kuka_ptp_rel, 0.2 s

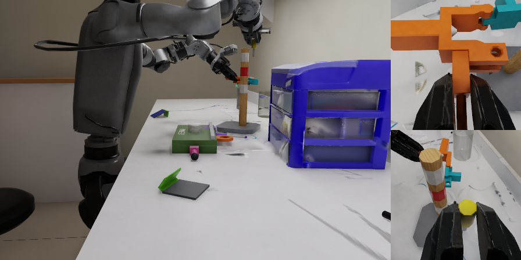R joints -95 -40 36 16 68 61 22, 379 43 280, 40 78 -48, 89 -46 0, 12. L joints -56 67 -11 18 -25 56 -56, 387 250 166, 63 -44 -64, -55 -83 2, 12. Camera 85 -795 208, 14 97 -21, 99 -14 0

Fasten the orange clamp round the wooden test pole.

R: GRIP(0.0)
L: PTP_REL {A1 -1.12, A2 -0.60, A3 -0.29, A4 -1.19, A5 -0.07, A6 2.19, A7 0.96}
L: GRIP(0.0)
